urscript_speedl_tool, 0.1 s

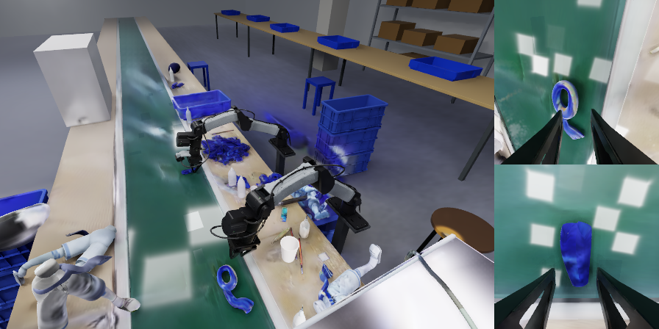R -308 860 1194, -20 98 -9, -40 0 92, 57. L -42 796 582, -33 94 -5, 84 32 43, 39. Camera 878, 0 57 82, 100 1 0

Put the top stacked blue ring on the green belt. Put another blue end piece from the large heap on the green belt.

speedl(in_tool([-0.091, 0.010, -0.157, 0.05, -0.08, -0.21]), a=5) # right
rq_move(105) # right
speedl(in_tool([0.141, 0.215, -0.049, 0.10, -0.05, -0.86]), a=5) # left
rq_move(152) # left
